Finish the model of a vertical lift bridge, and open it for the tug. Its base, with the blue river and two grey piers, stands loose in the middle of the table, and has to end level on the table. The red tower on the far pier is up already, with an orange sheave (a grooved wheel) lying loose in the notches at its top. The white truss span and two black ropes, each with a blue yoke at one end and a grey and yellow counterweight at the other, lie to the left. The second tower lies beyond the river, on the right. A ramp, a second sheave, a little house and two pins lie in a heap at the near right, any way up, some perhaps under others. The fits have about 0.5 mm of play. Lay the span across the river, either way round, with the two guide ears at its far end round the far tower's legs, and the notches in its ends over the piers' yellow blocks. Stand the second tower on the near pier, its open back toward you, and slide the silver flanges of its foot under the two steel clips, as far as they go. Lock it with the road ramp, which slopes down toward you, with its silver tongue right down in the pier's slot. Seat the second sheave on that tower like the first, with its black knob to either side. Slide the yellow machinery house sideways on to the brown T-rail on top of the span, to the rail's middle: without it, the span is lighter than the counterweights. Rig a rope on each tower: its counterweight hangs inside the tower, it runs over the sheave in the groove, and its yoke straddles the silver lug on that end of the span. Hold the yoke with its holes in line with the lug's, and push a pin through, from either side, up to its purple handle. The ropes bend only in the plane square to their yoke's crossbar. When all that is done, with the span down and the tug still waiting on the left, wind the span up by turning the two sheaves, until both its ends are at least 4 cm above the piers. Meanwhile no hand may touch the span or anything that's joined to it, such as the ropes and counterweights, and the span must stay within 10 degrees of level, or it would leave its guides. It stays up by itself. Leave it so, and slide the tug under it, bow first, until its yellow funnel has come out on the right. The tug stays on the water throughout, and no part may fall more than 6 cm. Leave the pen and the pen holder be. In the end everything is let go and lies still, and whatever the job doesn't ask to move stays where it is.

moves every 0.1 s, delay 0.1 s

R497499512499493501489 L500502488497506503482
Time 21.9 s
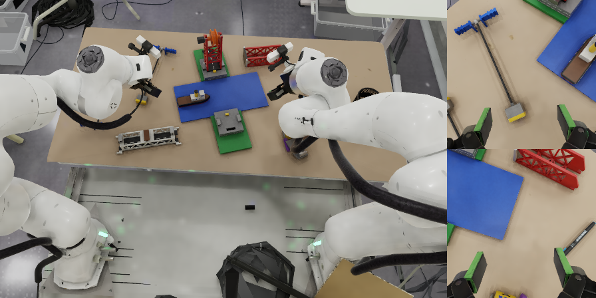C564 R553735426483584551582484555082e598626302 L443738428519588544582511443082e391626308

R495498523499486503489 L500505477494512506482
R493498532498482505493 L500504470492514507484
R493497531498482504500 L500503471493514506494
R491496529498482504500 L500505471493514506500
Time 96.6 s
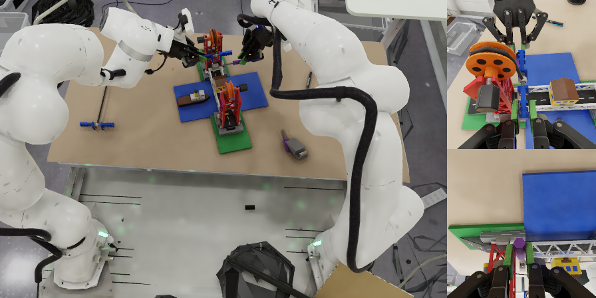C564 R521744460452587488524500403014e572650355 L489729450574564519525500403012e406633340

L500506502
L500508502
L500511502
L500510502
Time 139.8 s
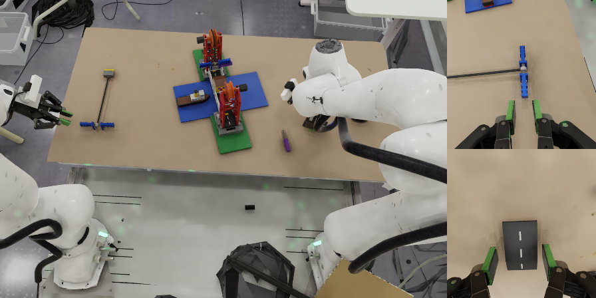C564 R586758404515598491548500588056e596627313 L379749399576565500500500400023e381628324

R502506501
R502504501
hold
R501500501500500500460
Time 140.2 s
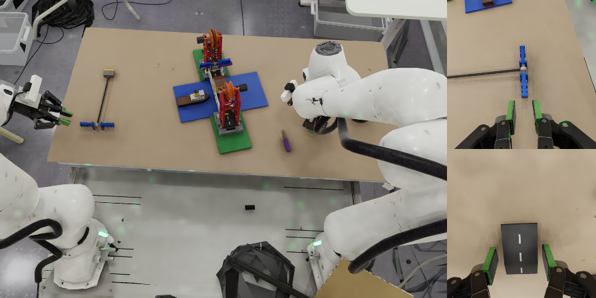C564 R586760404515598491548500588056e596627314 L379749399576565500500500400023e381628324

R501500501500500500460
R501500501500500500460
R501500501500500500460
R501500501500500500460
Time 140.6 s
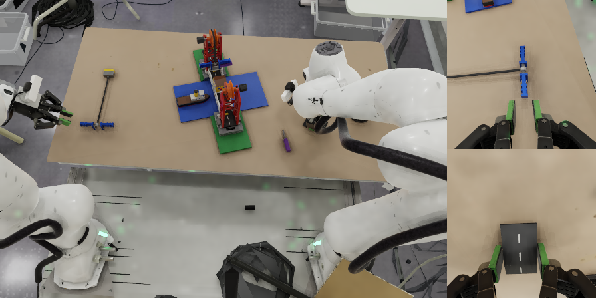C564 R586760405515598491548500588044e596627314 L379749399576565500500500400023e381628324

R500500501500500500460
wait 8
R500492500
R500483499
R500476498
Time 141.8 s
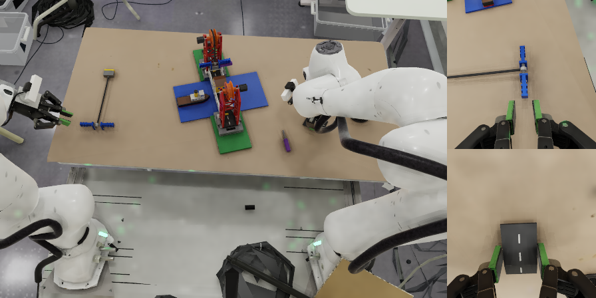C564 R587759405515598492548500588044e596627313 L379749399576565500500500400023e381628324

R499475497
R499487498496476502490
R499496499492453504490
R500501499492448505490
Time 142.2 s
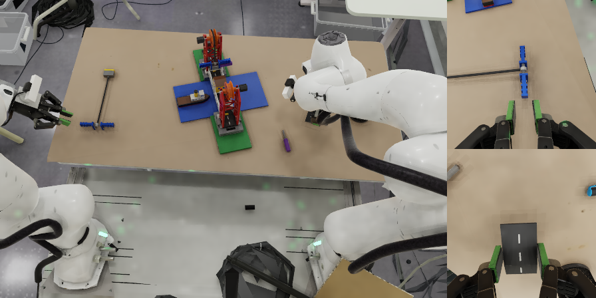C564 R586751405516598492527504596044e597626308 L379749399576565500500500400023e381628324

R502500500495468503490
R501500500495468503490
R500500499493453504490
R500500499491446505490
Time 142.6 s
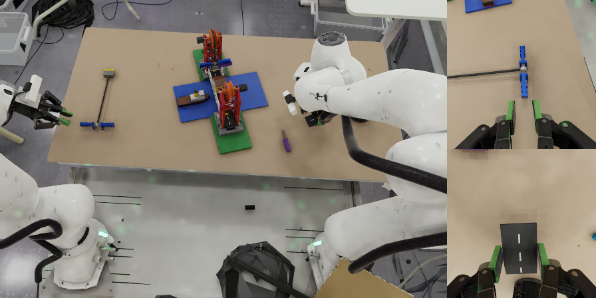C564 R586751405516598492466513593044e598626308 L379749399576565500500500400023e381628324

R491500489495464503490
R479500478500482502490
R471499471502488502490
R482499480502493502490
